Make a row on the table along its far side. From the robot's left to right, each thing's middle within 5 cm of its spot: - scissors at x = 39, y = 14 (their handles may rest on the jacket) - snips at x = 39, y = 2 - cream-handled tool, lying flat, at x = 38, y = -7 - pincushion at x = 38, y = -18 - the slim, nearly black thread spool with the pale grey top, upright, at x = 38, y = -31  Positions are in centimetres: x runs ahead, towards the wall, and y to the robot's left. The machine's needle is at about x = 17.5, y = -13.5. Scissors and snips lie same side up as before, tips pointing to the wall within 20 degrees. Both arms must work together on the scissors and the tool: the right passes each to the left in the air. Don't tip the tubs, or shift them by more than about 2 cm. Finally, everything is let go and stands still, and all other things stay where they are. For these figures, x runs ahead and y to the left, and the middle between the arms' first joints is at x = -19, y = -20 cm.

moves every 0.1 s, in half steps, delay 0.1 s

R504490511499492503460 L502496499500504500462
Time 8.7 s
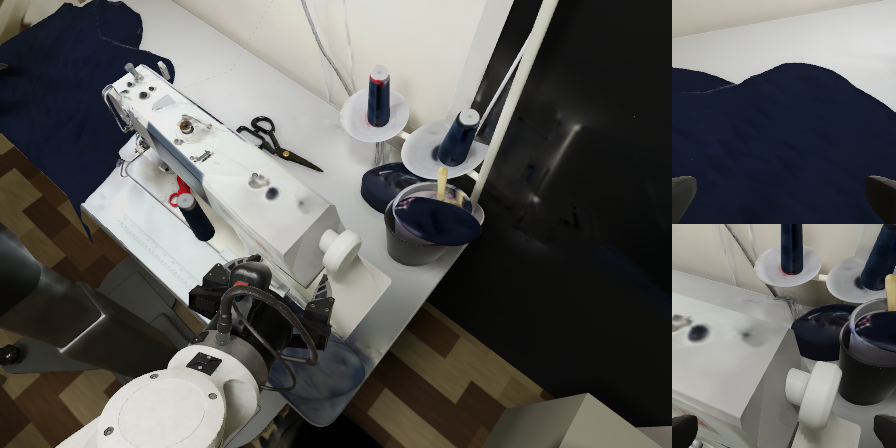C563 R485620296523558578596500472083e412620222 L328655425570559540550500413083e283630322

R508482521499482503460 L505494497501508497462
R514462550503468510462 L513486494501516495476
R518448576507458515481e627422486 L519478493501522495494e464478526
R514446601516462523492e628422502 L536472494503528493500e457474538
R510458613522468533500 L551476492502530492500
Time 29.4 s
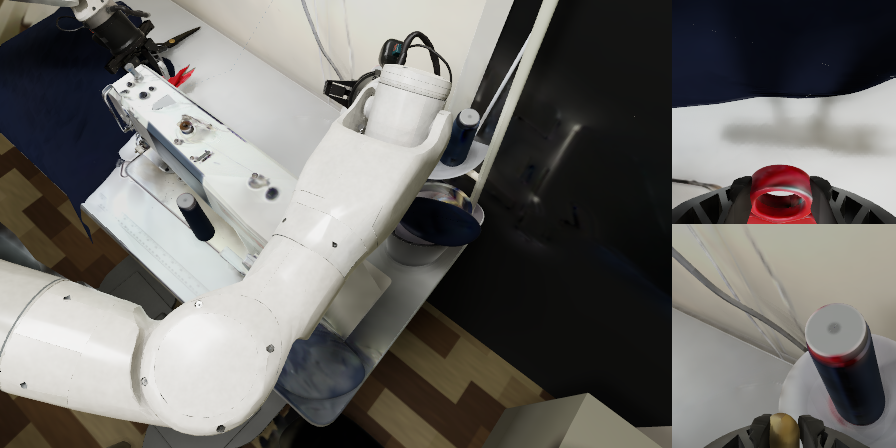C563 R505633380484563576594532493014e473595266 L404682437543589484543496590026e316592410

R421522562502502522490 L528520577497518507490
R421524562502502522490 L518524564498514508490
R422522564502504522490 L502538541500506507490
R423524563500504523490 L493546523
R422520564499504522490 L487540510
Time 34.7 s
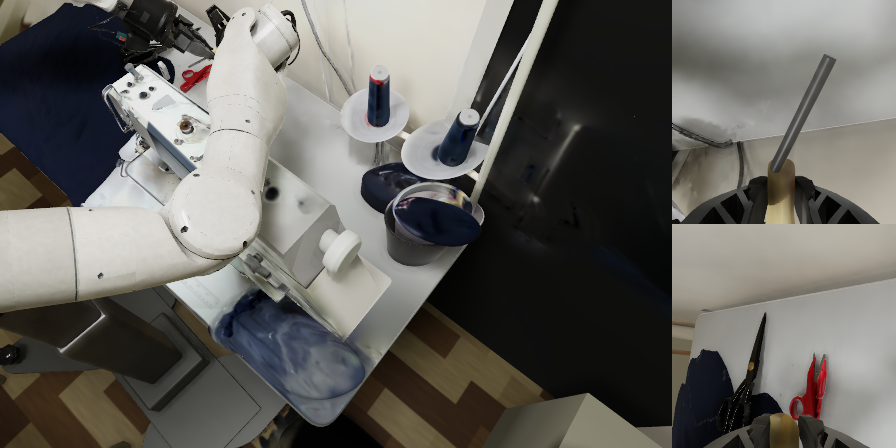C563 R443651429459557571556577470018e461610306 L438654425570571500475525594012e315599409

R500498500500500500515
L501496502
R504496491
R510490482
R518480472499500498540
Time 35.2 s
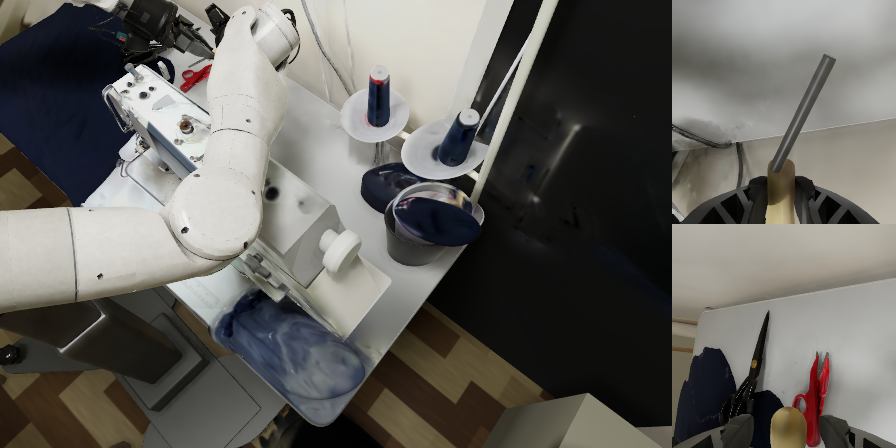C563 R444649428459557571556577470033e463609305 L438654425570571500475524594012e315599409

R521474466499500498540
R529486466504490484535e526474473 L500512504500494507490
R537502468506478471516e524466481 L500526512497488514490
R545514463503468458506 L505556523495478526490
R556516461504466453500 L503580540495468538490
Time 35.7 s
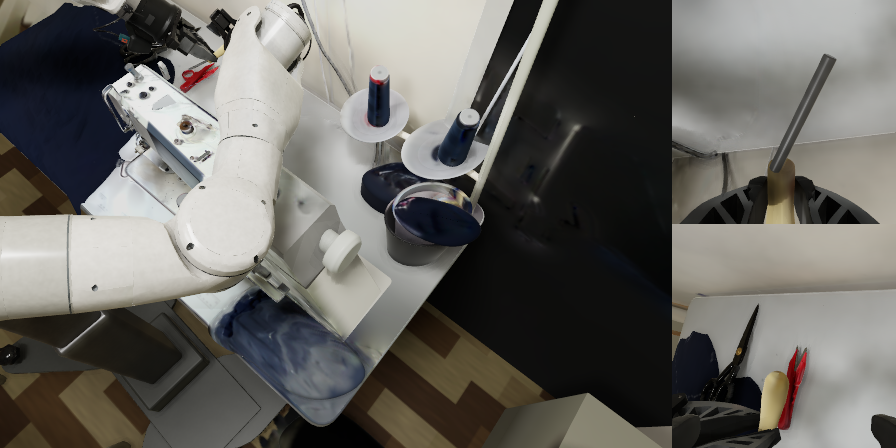C563 R451647420461563567574565482081e468603299 L437661429562578505463523590012e322600409

R562512451500462453500 L505596546497466542490e594514497
R562510444494460452500e526432489 L500604554503464543490e606512490
R568500435491460454500e526418489 L491594550505472546490
R572496426486458454500 L487580541500482547490
R579488417482460459500 L490562530499490526490
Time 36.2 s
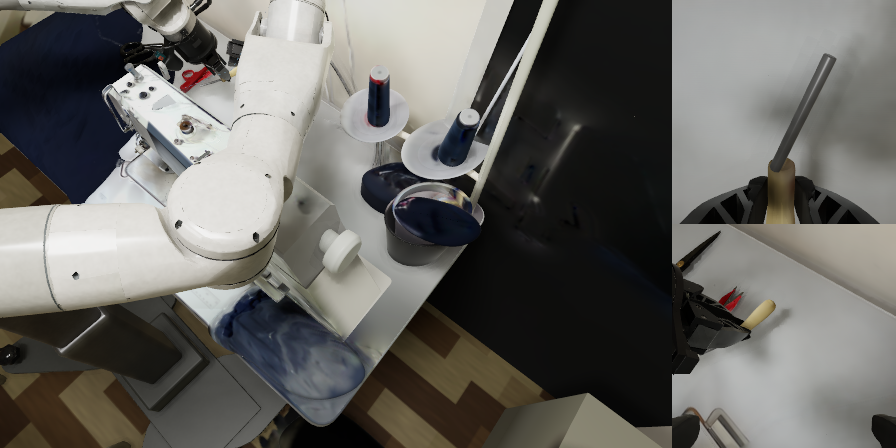C563 R466649404468581550595529514081e473588296 L437685439523596516437502577012e344604406

R578480413480460463500 L493554516501494509490
R583476410480462467500 L492540507
R582474408481464472500 L501526495e513492499
R585474409481468476500 L500510500500500500519e506484506
R584472412483468480500 L498502501501502502519
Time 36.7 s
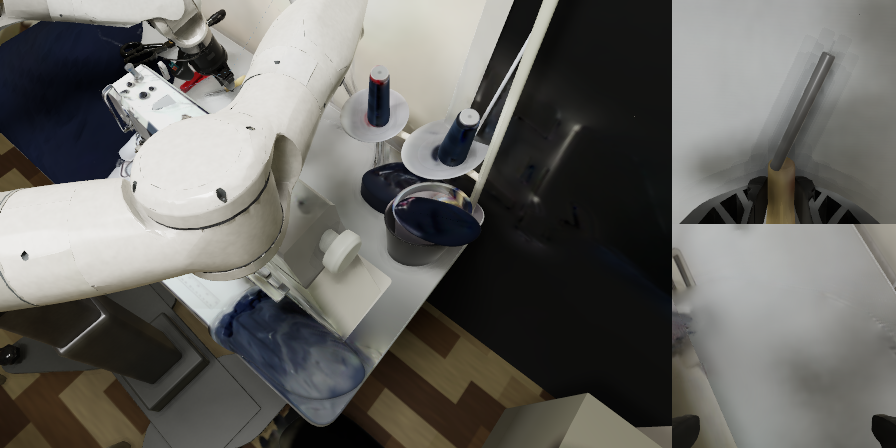C563 R485644381478595524588509546081e475572293 L436693441519597517434500575015e353604403

R588474414484468482500 L500502500500502500514
R589476416485468483500
R590478417489468486500e502492480 L496484498
R593480418493468488500e504498479 L493466492e481472519
R592484424497468490500 L477440493504500495516e444460534
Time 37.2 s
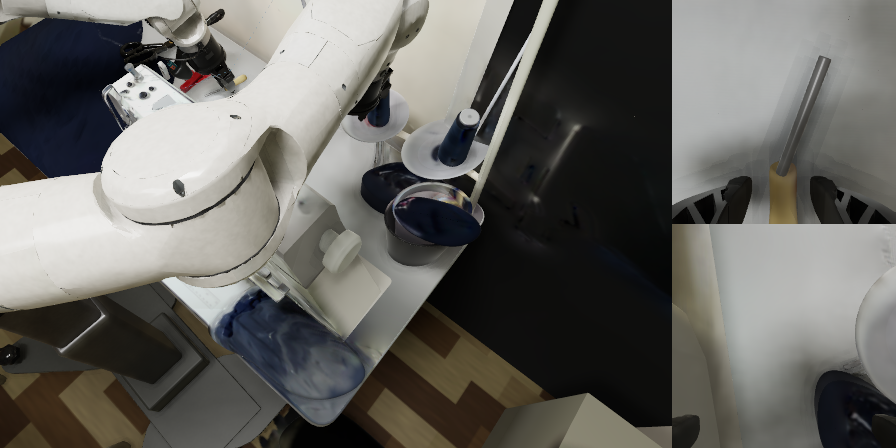C563 R507638360487599508569504572081e475566289 L435690440519597516434501575029e348601405

R594486424498466489500 L457426495506500491516
R596486423499466491500 L423418500507502489508
R595486421499466491500 L407412500510504485500
R587488427500468493500 L398412501509504488500
R575488431500472493500 L403414493508506490500
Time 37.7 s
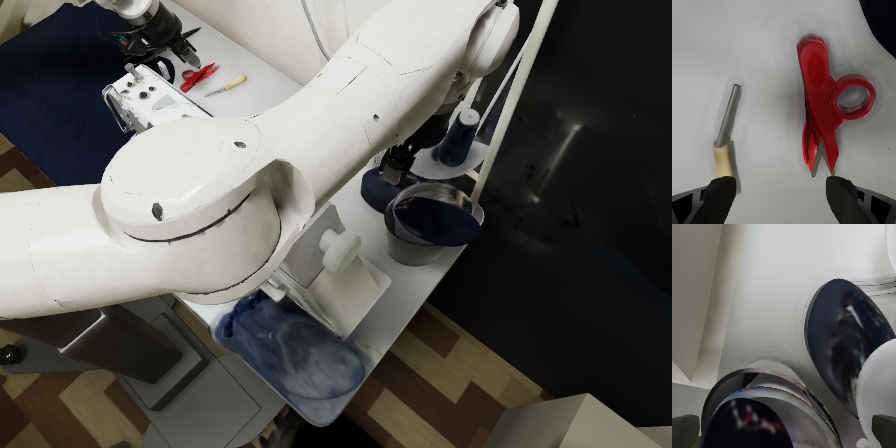C563 R528635343493600504543500590081e475566287 L416672443527593523433501575044e324592411

R558490446499480494500 L421426494506506491500
R544490457500486496500 L434442495508504493500
R529494471501490497500 L459462494506502494500
R522494478500494500500 L475476494
R510498489 L492486495
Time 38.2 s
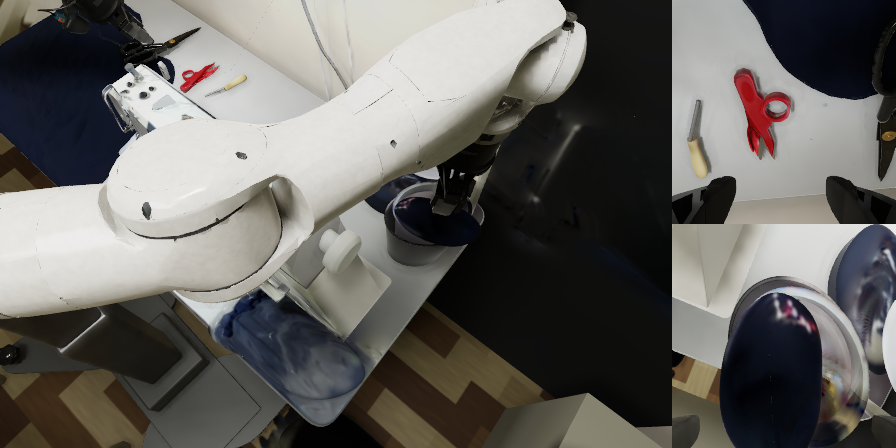C563 R540632331496600503527498596081e475567288 L398657443533590528435500576044e301585408

R506500494e498492501 L499492498
R501502497 L503498498
R504498495
hold
hold
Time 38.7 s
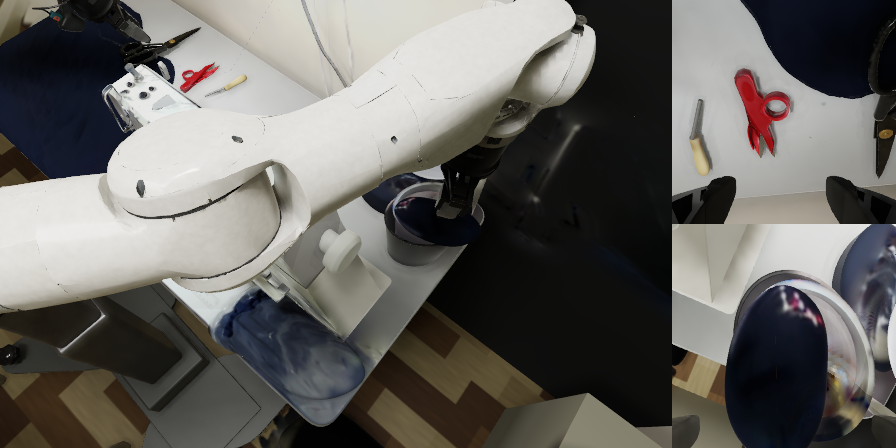C563 R541632330496600503527499596081e475567289 L398656442533590528435500576044e299585407

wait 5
R498516501
R498534501500502500500
R495566496500506500500
R496590493499510498500
R493586492497506502500
R493572497
